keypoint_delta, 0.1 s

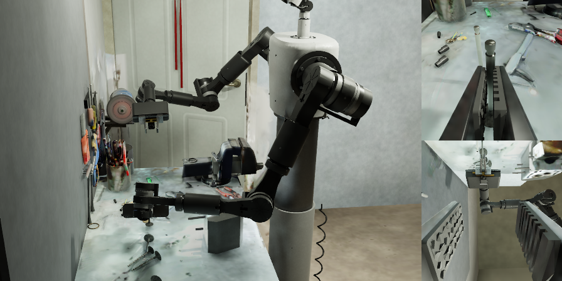R -231 630 1858, 13 40 -91, 99 -2 13, 38. L -217 819 1562, -7 40 91, 100 0 7, 5. Camera 909, 0 34 94, 100 0 0

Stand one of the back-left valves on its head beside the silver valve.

R502503497505499500496499499 L500501500497500499506500500
